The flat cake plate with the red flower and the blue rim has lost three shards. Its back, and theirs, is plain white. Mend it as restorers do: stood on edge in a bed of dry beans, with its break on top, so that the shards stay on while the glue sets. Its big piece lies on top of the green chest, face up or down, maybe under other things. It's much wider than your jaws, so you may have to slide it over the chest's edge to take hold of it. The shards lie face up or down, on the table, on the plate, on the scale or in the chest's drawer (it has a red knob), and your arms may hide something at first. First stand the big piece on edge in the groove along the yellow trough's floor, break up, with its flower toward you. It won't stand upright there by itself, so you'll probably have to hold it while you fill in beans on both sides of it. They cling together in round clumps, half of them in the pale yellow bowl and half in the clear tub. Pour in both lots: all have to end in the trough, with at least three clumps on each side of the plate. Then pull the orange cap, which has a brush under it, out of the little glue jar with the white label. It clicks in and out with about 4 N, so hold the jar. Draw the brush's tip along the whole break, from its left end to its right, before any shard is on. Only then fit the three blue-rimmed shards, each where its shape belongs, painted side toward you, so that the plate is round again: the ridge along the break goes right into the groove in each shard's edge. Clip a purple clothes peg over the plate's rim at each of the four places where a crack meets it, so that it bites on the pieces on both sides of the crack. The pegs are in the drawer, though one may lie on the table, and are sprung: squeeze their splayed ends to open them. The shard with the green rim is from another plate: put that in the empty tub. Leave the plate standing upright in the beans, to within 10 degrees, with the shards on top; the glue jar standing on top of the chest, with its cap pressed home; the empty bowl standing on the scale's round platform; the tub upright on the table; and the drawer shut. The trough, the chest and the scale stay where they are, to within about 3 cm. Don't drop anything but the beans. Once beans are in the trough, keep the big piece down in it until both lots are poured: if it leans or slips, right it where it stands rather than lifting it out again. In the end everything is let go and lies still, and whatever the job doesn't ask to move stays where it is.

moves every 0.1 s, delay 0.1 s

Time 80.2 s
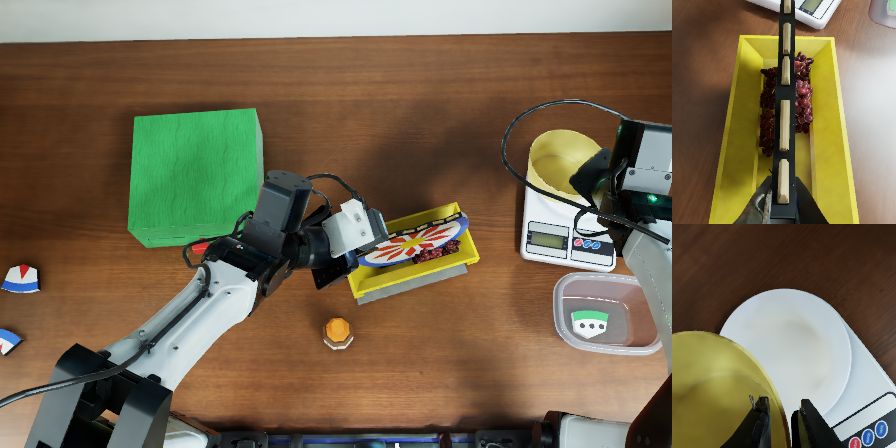C569 R598691340533575557568523430009 L510694314577560519526497404009

R527544492503517495493 L499502498
R516531490500510497493 L499501499
R512517493501507497493 L499500499
R511505496501506497493
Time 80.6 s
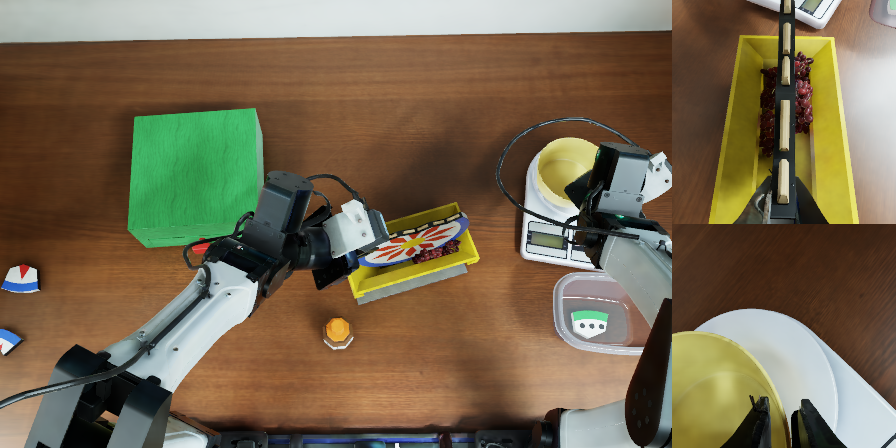C569 R604705340544571555558524422009 L510694314577560520526498404009

R511501496501505498493
R510501496501505498493
R510500496501504498493
R510500496501504498493
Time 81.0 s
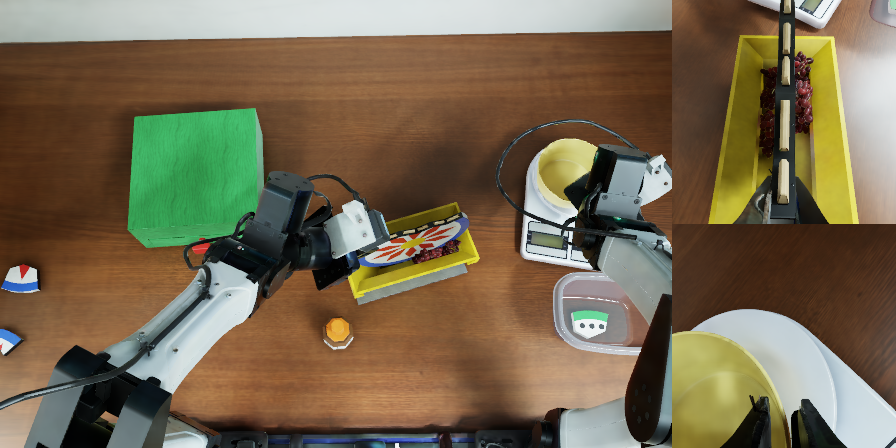C569 R604705340545570555558525422009 L510694314577561520526498404009

R510500496501504497493
R508500497500503498493
R505500497
R503500498
